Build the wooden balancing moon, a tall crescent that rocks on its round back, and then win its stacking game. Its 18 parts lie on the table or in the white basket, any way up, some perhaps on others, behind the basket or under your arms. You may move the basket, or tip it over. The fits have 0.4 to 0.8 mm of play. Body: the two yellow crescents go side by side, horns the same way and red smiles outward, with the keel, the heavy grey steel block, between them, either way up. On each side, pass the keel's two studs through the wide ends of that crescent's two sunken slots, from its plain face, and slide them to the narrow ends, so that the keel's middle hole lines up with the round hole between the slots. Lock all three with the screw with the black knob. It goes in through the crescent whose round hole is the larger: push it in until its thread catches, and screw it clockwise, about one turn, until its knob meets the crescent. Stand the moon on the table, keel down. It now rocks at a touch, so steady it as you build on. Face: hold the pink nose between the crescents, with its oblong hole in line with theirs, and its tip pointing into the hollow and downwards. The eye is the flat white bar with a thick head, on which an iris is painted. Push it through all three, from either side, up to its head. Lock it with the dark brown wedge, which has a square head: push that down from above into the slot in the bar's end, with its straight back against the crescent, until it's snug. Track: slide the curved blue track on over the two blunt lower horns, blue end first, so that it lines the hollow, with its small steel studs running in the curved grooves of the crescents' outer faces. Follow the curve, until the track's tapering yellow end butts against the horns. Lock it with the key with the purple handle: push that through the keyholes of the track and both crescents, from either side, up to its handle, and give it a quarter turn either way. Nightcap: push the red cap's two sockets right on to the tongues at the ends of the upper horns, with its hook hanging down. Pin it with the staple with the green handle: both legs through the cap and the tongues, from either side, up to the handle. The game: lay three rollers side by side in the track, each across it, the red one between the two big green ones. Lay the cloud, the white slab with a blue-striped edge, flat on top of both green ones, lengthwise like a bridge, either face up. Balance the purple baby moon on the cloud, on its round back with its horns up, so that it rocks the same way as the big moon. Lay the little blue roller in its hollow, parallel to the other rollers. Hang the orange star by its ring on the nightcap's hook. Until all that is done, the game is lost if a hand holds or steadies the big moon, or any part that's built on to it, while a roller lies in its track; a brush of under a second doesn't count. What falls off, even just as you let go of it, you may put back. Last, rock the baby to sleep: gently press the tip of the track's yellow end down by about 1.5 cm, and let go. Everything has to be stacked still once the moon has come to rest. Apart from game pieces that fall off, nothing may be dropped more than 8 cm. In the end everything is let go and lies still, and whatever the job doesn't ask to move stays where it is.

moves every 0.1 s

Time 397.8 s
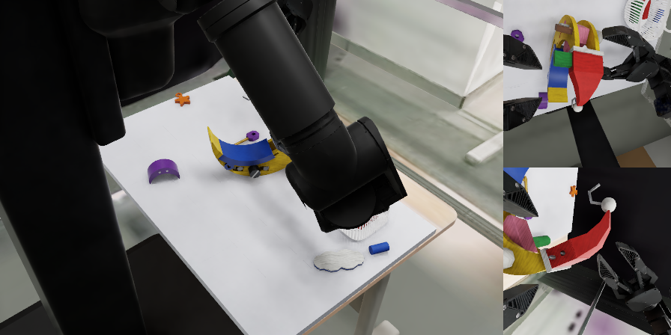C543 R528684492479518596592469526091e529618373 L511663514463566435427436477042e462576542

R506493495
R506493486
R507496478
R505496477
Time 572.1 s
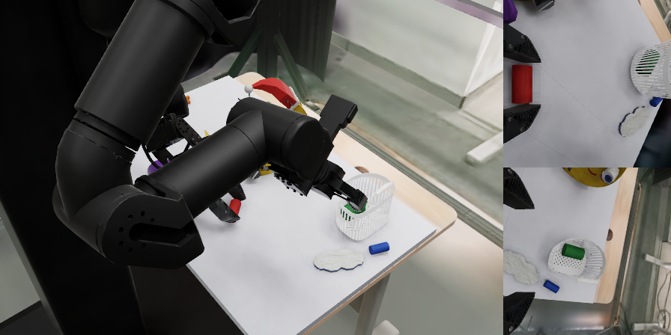C543 R544684426534582546581500441106e461608346 L495723449560580489482500402061e407628509

L499500499500500500460
L498501499500500500460
L498501499500500500460
L498501499500500500460
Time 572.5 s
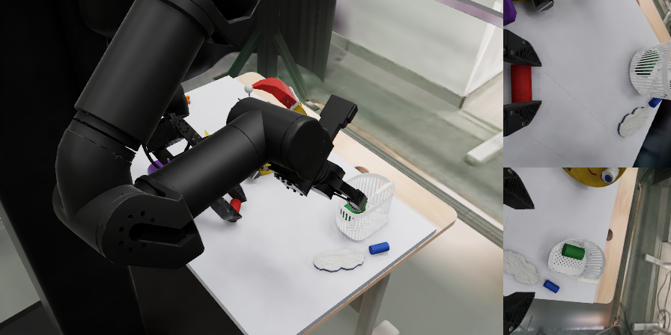C543 R544684426534582546581500441106e461608346 L496723450560579489482500402050e407628509

L498500498
L498500498
L498501499
L498501498
L498500498
L497500499
L497501499
L497501499
L497501499
L498501499
L498501499
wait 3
R487505503505496503500 L499485500
R474510507510491505500 L499470500
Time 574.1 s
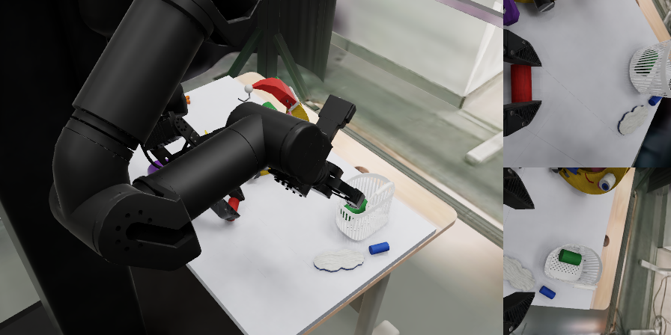C543 R541684428530579553583505445106e461606344 L494719449559580489482501402050e406627510

R470515502509491506500 L502462501
R472514501508492506500e508482480 L504462504
R477511501507493505500e512485482 L503465504
R474512501507492505500 L506472516500495497490e487494506
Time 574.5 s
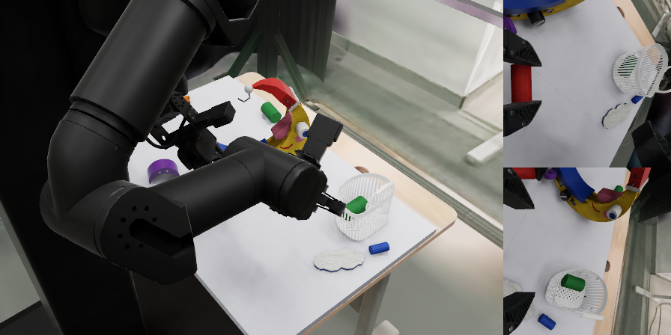C543 R532688430518573566588517456106e463600338 L495705450560579490483501401050e403624514

R469513506510491506500 L508478528500491496490e483492506
R477511503507494504500 L503488523500493498490
R481510501505494504500e509497494 L504494524499493497490
R478508505507493505500e512499495 L506496531500490496490
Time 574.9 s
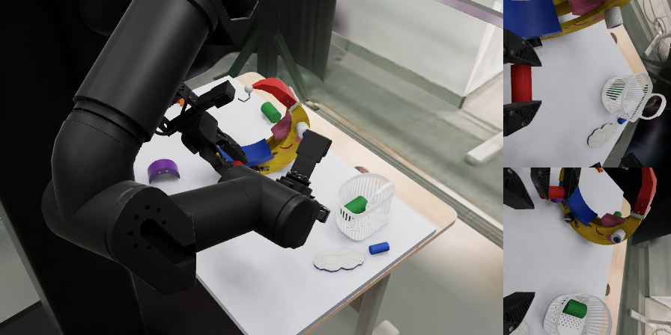C543 R523692432507566575591527468106e465599336 L498700461565576497495501400050e398622516

R477510504508493505500 L505498537501489496490
R477510505508493504500 L506500536500489495490
R477510505507493504500 L505502538501489496490
R477509505508493505500 L505502538501489496490
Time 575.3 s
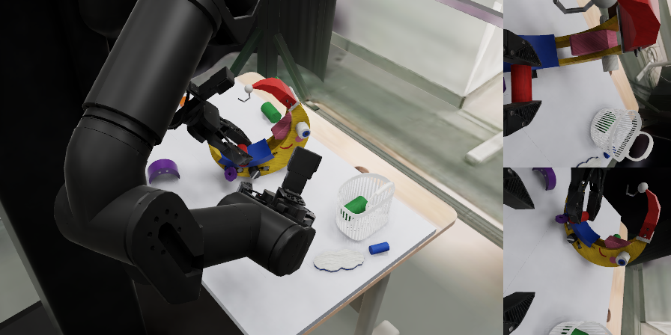C543 R514695434495557582592535481106e468601337 L501700475570571508511501401050e394620518

R486506503505495503500 L503501524500493497490
R487507503505495503500 L501506521500494498490
R482506505507494503500 L503508523500493498490
R482508504506495504500 L503508525501493498490e495502493
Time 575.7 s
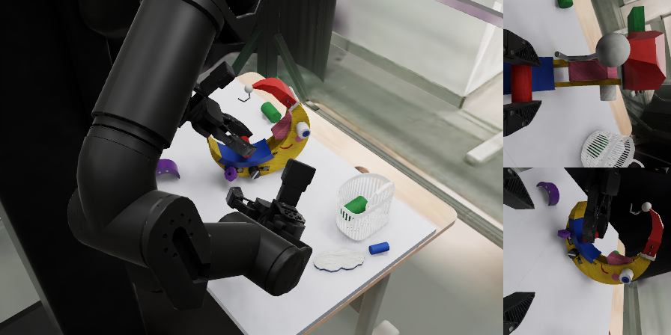C543 R508697436488550586591540490106e470604338 L502702484571569514519501402050e393619518

R486506504504496503500 L503505517500495498490e495502492
R488504505504496502500 L501503508
R488504504505496502500 L501501503
R489504503504497502500
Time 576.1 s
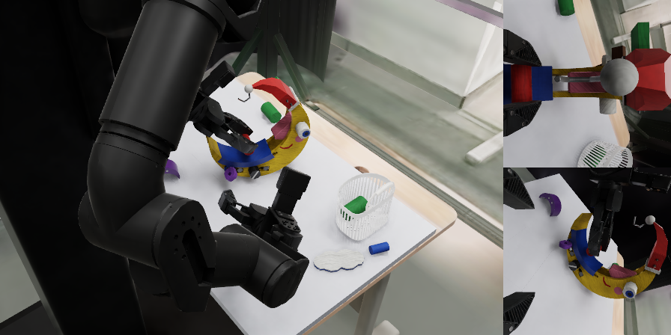C543 R503699437481544588590543498106e472607340 L502703488571568518524500403050e391620516

R491504503503498502500
R491502503503498502500
R492502503503498502500
R492502503503498502500
